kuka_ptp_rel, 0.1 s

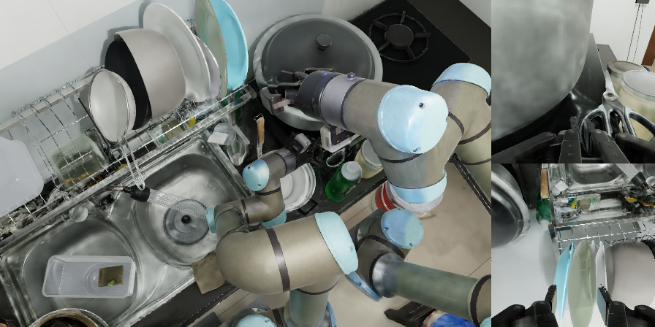R joints 108 -116 84 -108 -100 20, 365 -36 664, 77 8 -63, 2 99 15, 48. L joints -110 -110 -133 10 36 225, 350 -249 156, 5 -88 -47, -100 -8 4, 10. Camera 75 230 1264, 29 -20 -93, -57 -82 0

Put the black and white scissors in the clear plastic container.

R: GRIP(47.6)
L: PTP_REL {A1 0.43, A2 0.42, A3 -0.18, A4 -0.89, A5 -0.27, A6 0.82}
L: GRIP(0.0)
